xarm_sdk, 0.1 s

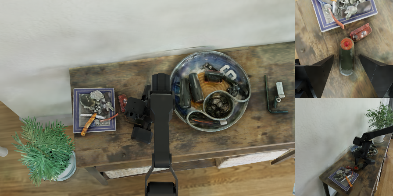R 496 5 24, 12 37 -92, 94 -35 -2, 66. Camera 154 14 1368, 29 -3 -96, -10 -99 0
arm.set_servo_cartesian([495.9, 5.3, 23.8, -178.6, -22.6, 68.8])
arm.set_gripper_position(650)

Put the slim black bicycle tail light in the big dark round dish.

arm.set_servo_cartesian([497.2, 8.1, 17.0, -178.5, -22.4, 68.7])
arm.set_gripper_position(630)
